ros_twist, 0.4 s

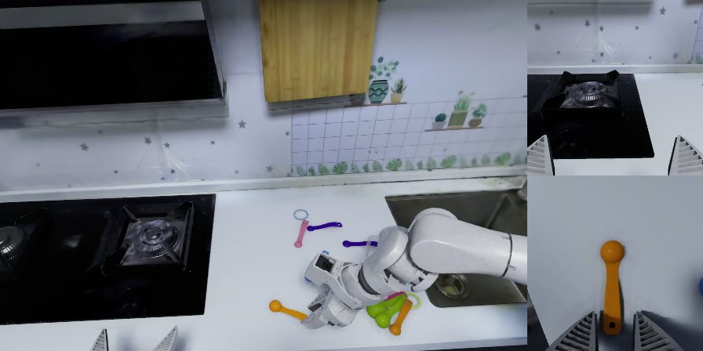R 427 -76 25, 23 38 -90, 86 -51 0, 35. L 334 260 168, 92 -1 -39, -2 -100 -1, 119. Camera 10 26 807, 76 -1 -64, -5 -100 -3

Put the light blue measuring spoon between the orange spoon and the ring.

right_twist: {linear: {x: 0.000, y: 0.001, z: 0.025}, angular: {x: 0.00, y: 0.01, z: -0.01}}
right_gripper: {position: 0.036}
left_twist: {linear: {x: 0.000, y: 0.000, z: 0.000}, angular: {x: 0.00, y: 0.00, z: 0.00}}
left_gripper: {position: 0.119}
